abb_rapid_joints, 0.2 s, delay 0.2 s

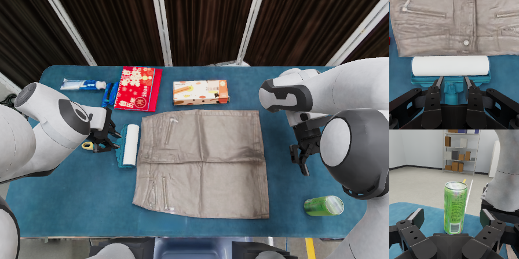R joints -8 36 3 -111 -24 71 121, 316 -385 140, -93 -28 -22, -30 95 4, 85. L joints -9 4 21 -150 -37 144 88, 401 291 91, 0 -33 -94, -100 -1 1, 31. Camera 153 6 858, 37 1 -93, 4 -100 1
T_ROB_R: MoveAbsJ [-8.2,36.0,3.2,-110.7,-24.0,71.4,121.2], vmax, fine, tool0;
T_ROB_R: g_MoveTo 84.8;
T_ROB_L: MoveAbsJ [-9.3,4.0,21.1,-150.2,-36.5,143.9,87.6], vmax, fine, tool0;
T_ROB_L: g_MoveTo 30.6;

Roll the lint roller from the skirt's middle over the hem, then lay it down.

T_ROB_R: g_MoveTo 84.5;
T_ROB_L: MoveAbsJ [-3.7,12.7,22.0,-144.5,-45.2,139.3,100.3], vmax, fine, tool0;
T_ROB_L: g_MoveTo 84.9;
